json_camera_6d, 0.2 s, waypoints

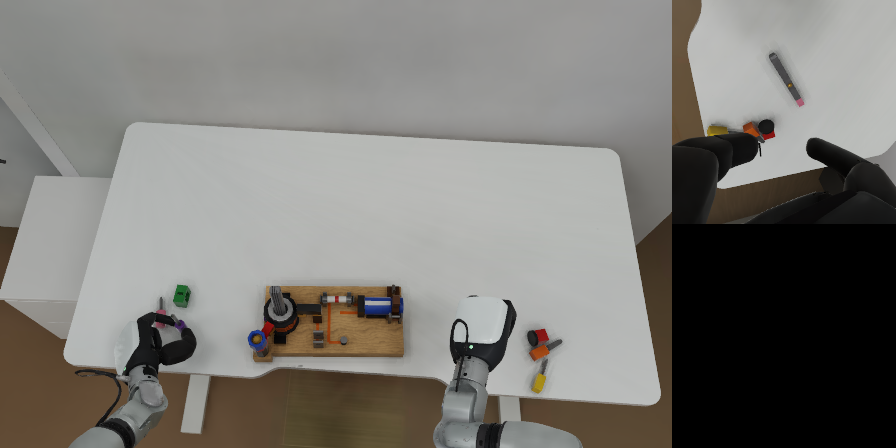R 262 184 1053, 40 12 91, -9 -98 17, 36, tips -10 85 193, -12 139 196, -17 98 120, -37 101 116, -58 103 121. L -310 205 1179, 42 -18 89, -79 -55 26, 18, tips -6 86 196, -5 120 199, 5 92 124, 26 97 121, 46 101 126. Camera 1193, 0 -45 -89
{"right": {"position": [0.262, 0.184, 1.053], "rotation": [-0.913, 0.145, 0.380, -0.086, -0.982, 0.167], "gripper": 0.036, "thumb": [-0.010, 0.085, 0.193], "index": [-0.012, 0.139, 0.196], "middle": [-0.017, 0.098, 0.120], "ring": [-0.037, 0.101, 0.116], "little": [-0.058, 0.103, 0.121]}, "left": {"position": [-0.310, 0.205, 1.179], "rotation": [-0.444, 0.813, 0.376, -0.791, -0.553, 0.262], "gripper": 0.018, "thumb": [-0.006, 0.086, 0.196], "index": [-0.005, 0.120, 0.199], "middle": [0.005, 0.092, 0.124], "ring": [0.026, 0.097, 0.121], "little": [0.046, 0.101, 0.126]}}

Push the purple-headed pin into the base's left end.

{"right": {"position": [0.262, 0.184, 1.053], "rotation": [-0.914, 0.144, 0.380, -0.086, -0.982, 0.168], "gripper": 0.040, "thumb": [-0.010, 0.085, 0.193], "index": [-0.012, 0.138, 0.196], "middle": [-0.017, 0.098, 0.120], "ring": [-0.037, 0.101, 0.116], "little": [-0.058, 0.103, 0.121]}, "left": {"position": [-0.310, 0.205, 1.178], "rotation": [-0.443, 0.813, 0.378, -0.792, -0.552, 0.261], "gripper": 0.000, "thumb": [-0.006, 0.086, 0.196], "index": [-0.005, 0.120, 0.199], "middle": [0.005, 0.092, 0.124], "ring": [0.026, 0.097, 0.121], "little": [0.046, 0.101, 0.126]}}
